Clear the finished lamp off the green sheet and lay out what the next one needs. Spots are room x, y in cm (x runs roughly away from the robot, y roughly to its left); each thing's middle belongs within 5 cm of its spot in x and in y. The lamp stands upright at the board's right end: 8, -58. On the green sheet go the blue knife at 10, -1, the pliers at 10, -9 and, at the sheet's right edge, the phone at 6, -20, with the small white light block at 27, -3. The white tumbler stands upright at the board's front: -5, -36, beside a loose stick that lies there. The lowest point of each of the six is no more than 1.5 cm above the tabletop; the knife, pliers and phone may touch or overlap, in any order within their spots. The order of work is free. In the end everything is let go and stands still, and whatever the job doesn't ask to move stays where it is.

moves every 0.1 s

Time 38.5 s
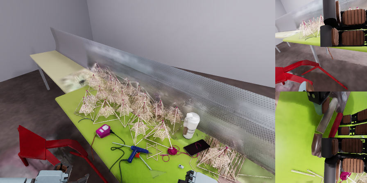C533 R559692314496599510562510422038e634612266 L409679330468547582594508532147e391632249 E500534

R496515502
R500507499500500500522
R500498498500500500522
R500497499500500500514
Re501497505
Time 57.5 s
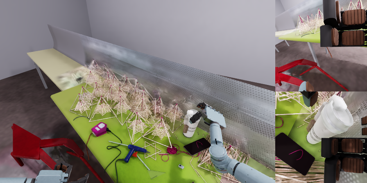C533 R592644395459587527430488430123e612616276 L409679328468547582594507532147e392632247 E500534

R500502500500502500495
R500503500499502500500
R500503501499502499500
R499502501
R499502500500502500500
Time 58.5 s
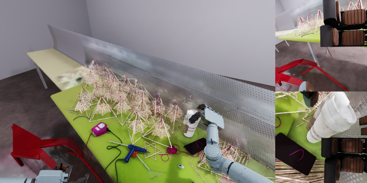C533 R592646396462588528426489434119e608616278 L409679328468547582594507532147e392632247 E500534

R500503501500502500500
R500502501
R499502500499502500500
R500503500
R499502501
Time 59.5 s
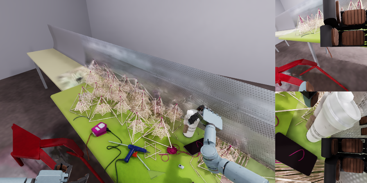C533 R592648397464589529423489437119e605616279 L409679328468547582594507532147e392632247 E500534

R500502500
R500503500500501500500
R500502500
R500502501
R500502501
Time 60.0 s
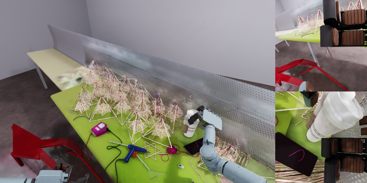C533 R592649397464589529423489438119e604616280 L409679328468547582594507532147e392632247 E500534

R500502500
R499502500
R500503501
R500503501
R500502500
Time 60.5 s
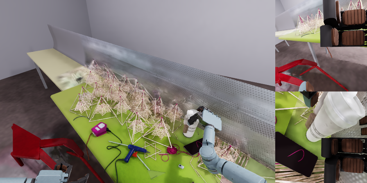C533 R592650397464589529422489438119e603615280 L409679328468547582594507532147e392632247 E500534

R500501500
R500502500
R499503501
R500502501
R500502500
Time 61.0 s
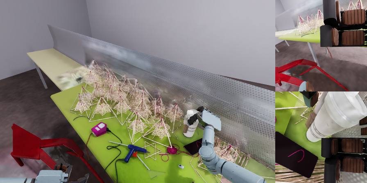C533 R592651397464589529422489438119e602615280 L409679328468547582594507532147e392632247 E500534

R500503500
R500503501
R500502501
R500502500
R500502500
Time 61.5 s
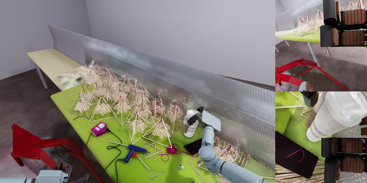C533 R592653398464589529422489438119e601615281 L409679328468547582594507532147e392632247 E500534

R500502501
R500502501
R500503501
R500503501
R500502500
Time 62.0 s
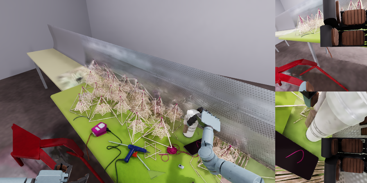C533 R592654398464589529422489438119e600614281 L409679328468547582594507532147e392632247 E500534

R500502500
hold
hold
hold
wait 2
R499502502500501500477
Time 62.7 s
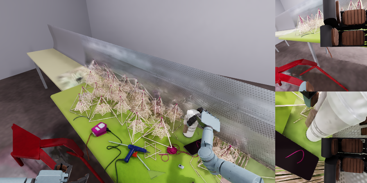C533 R592654398464589529422489438109e600614282 L409679328468547582594507532147e392632247 E500534

R498504505500501501477
R499502505500500501477
R501500504500500500481
R502499502500500500482
R501500500500500500486
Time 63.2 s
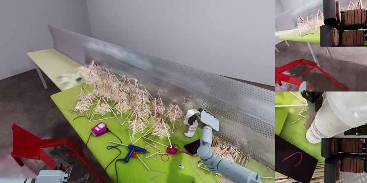C533 R592655400463588530422488438073e597613283 L409679328468547582594507532147e392632247 E500534

R500500500500500500494
R500501500500500500495
R500500500500500500495
R500500500500500499495
R500500500500500500505
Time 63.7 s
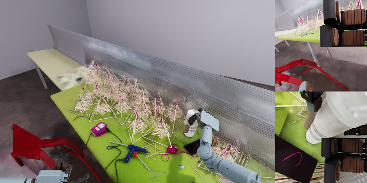C533 R592655400463588530422489438072e598613283 L409679328468547582594507532147e392632247 E500534

hold
R500494500
R500489500
R500479500
R500470500
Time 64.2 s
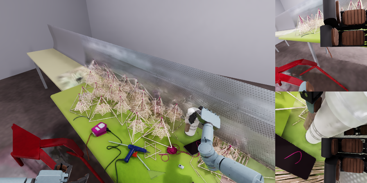C533 R592649400465589528422489438072e601614283 L409679328468547582594507532147e392632247 E500534

R500480501
R500495501
hold
hold
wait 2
R496496486
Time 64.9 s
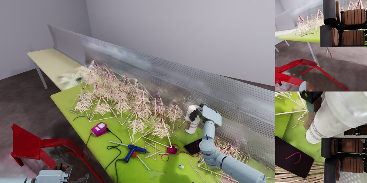C533 R591645399464589529422489438072e604615280 L409679328468547582594507532147e392632247 E500534

R492493472
R487494454500498501500
R485496441500496501500
R487498436500493501500
R489501436499492500500
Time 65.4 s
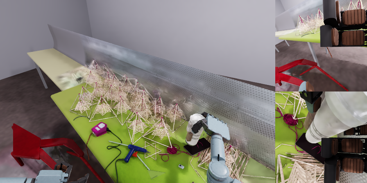C534 R584641372462589526427489432072e613624260 L409679328468547582594507532147e392632247 E500534

R490499435500492500500
R491502435500492500500
R492501435499492500500
R495503435499492500500
R495502434499492500500
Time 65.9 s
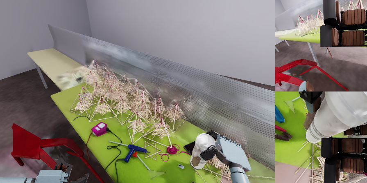C534 R580640337458588521438489422072e627622233 L409679328468547582594507532147e392632247 E500534

R497504433499492499500
R498502435499492500500
R499503434499492499500
R501503434499492499500
R502504434499492499500
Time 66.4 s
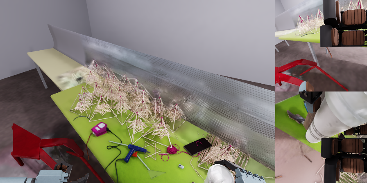C534 R579640302455588515451489414072e642607213 L409679328468547582594507532147e392632247 E500534

R503503434499492499500
R504504433499492499500
R506506434499491499500
R507505434499491499500e516473497
R510506435499492499500
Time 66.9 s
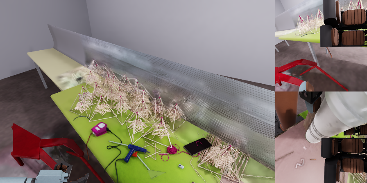C534 R582641267453588508464489407072e651591206 L409679328468547582594507532147e392632247 E500534

R510507435499492500500
R512509440499494499500
R513510445499496498500
R509514464
R504518481
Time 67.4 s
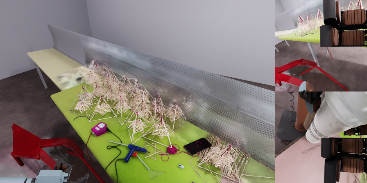C534 R588646240454588503471488405072e651588202 L410679329468547582594507532147e392632247 E500534

R502518493
R500517499
R500510500
R500502500
R500500499500500501530
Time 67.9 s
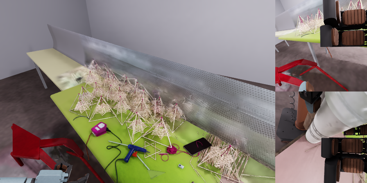C534 R588651239453588503471488405075e648591201 L409679328468547582594507532147e392632247 E500534

R500501497500500501530
R501501496500500500540
R501501496500500499532
R500501498500500499515
hold
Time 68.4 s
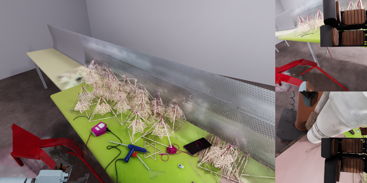C534 R588651238453588504471489405121e648591201 L409679328468547582594507532147e392632247 E500534

hold
hold
R503482500
R506464499
R508454499
R509447499
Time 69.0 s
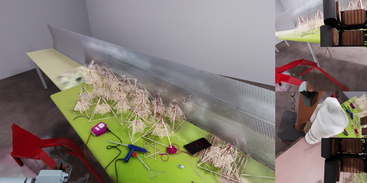C534 R591635238454589504471489405122e654582203 L409679328468547582594507532147e392632247 E500534

R506460507
R502474515
R499487535
R497496553
R497501561500500499487
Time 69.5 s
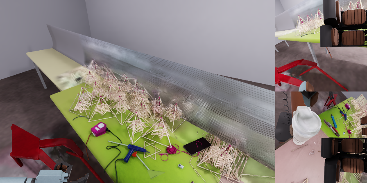C534 R591626255454589503471488405118e661574212 L409679328468547582594507532147e392632247 E500534

R497506561499500497487
R498508561498499491488
R498510561496498486492
R497511562495498485488
R497511561495498485491
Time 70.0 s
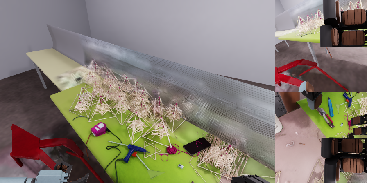C534 R590634288476597493471486405092e662577220 L409679328468547582594507532147e392632247 E500534

R498513560495498485490
R496514562495498485492
R495515561495498486489
R494514560495498488492
R495516561495498486490
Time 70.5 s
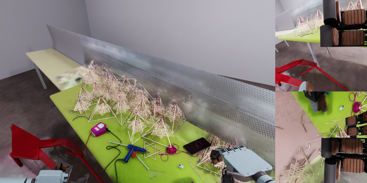C533 R589644320509598481472484405069e652602233 L409679328468547582594507532147e392632247 E500534

R495518560494498485491
R497519561494498485494
R497520560495497484500
R498522559495497484500
R499523558495498485500
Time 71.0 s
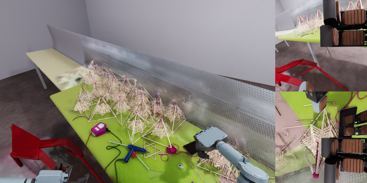C533 R589657351540587471471482406060e638609265 L409679328468547582594507532147e392632247 E500534

R500520546498499492500
R500517534500500498500
R501510516
R501502504
hold
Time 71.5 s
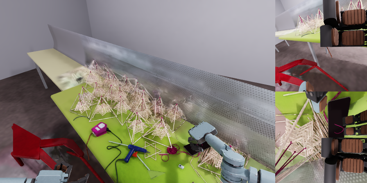C533 R589663362544584470471482406060e631609274 L409679328468547582594507532147e392632247 E500534

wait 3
R499512500
R498523499
R498527498
R499528499
R500522499
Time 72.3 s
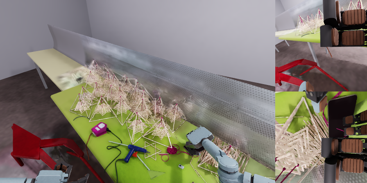C533 R588674363544585470471482406060e627612273 L409679328468547582594507532147e392632247 E500534

R501517499
R498509504
R496503507
R490501514499503500500
R486500521500504500500
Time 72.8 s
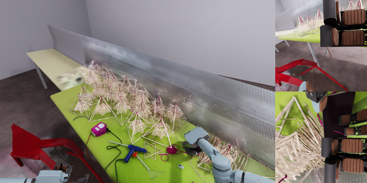C533 R586678367544584469468482407054e621613276 L410679328468547582594507532147e392632247 E500534

R483499525501504500500
R483500525500505500500
R485499520500504500500
R489499515
R495491507
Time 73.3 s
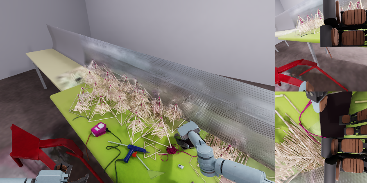C533 R579677378542584466462482409056e608611284 L409679328468547582594507532147e392632247 E500534

R498482501
R499469500
R500457501
R499473501
R499494501
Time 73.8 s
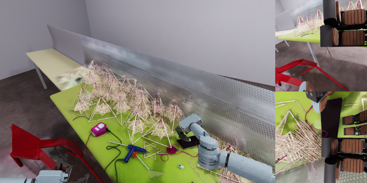C533 R579663378542584467463482409059e612608286 L409679328468547582594507532147e392632247 E500534

hold
hold
hold
hold
R515511502507495498524
R530523504514490496523
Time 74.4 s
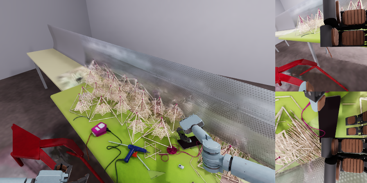C533 R582666379543587476467490406076e615609283 L409679328468547582594507532147e392632247 E500534

R537531501514490493529
R534530501513491493521
R520529500507494494510
R508527499
R501515501502500499485
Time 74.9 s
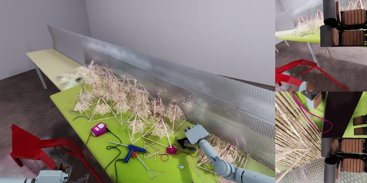C533 R592681379550586493477506403096e619612278 L409679328468547582594507532147e392632247 E500534

R498505502503500499485
R499503501503500500481
R499502501504500500487
R500502499504500499485
R500503498504500499487
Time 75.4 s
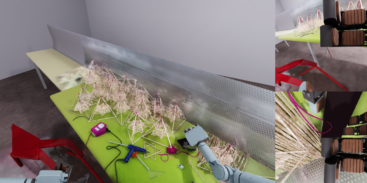C533 R592682380551586500477513404065e616613278 L409679328468547582594507532147e392632247 E500534

R500503497505500499484
R500502497505500500488
R500501498502500500494
R500501500
R500494500
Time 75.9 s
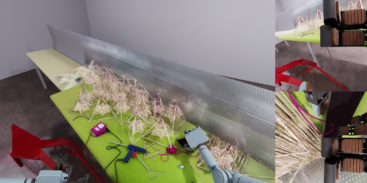C533 R592683379552586504477518404052e615615277 L409679328468547582594507532147e392632247 E500534

R500488500
R501478501
R500471500
R500483500
R500496500
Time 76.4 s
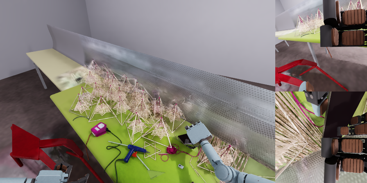C533 R591673379551586504477519405052e622613275 L409679328468547582594507532147e392632247 E500534

hold
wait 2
R497485495
R493470489500499500500
R484470473500492501500
R476473458500487501500
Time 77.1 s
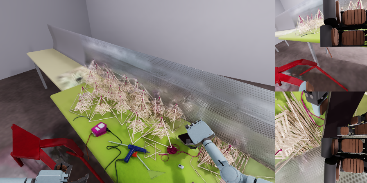C533 R586662371552585509485519403052e630612269 L409679328468547582594507532147e392632247 E500534

R478481451500485500500
R475488447500482501500
R478495444500482500500
R481500444500483499500
R482504442499482499500
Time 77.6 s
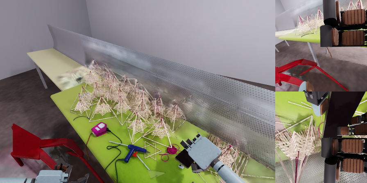C533 R573657341545586525517519403052e645607255 L409679328468547582594507532147e392632247 E500534

R485506442500482499500
R488509444500483499500
R490512443500483499500
R493514443501483499500
R494516442500482499500
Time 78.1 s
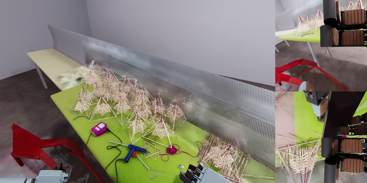C533 R566663309534586538548519414052e654599249 L409679328468547582594507532147e392632247 E500534

R498520443500481499500
R502522445501481499500
R506523450501482499500
R507523454500483499500
R507522468500489499500
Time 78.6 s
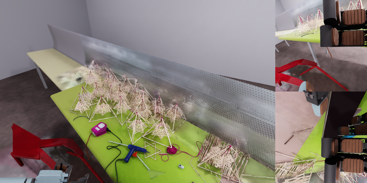C533 R567674282520586547573519435052e656595248 L409679328468547582594507532147e392632247 E500534

R506520483500496500500
R503519491
R500516497
R499507501497500493516
R498499501493500487516
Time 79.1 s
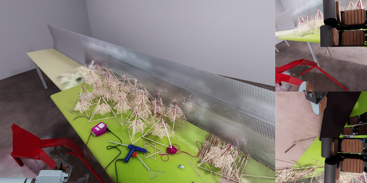C533 R567680279524586545576512436064e654598249 L409679328468547582594507532147e392632247 E500534

R499495501495500492535
R500495502499500498529
R500498501500500500513
hold
hold
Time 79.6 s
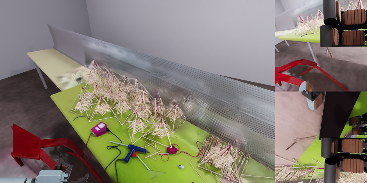C533 R568680279528586543577507436090e657594249 L409679328468547582594507532147e392632247 E500534

hold
R500488501
R500477501
R502471504
R503468507
R501467502
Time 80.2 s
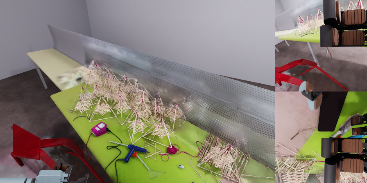C533 R568666280528586542577506436092e661587247 L409679328468547582594507532147e392632247 E500534

R499467494
R499482495
R500497499
hold
hold
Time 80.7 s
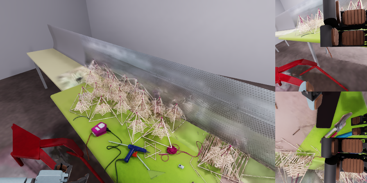C533 R568659279528586543577507436092e663582245 L409679328468547582594507532147e392632247 E500534

hold
hold
hold
hold
hold
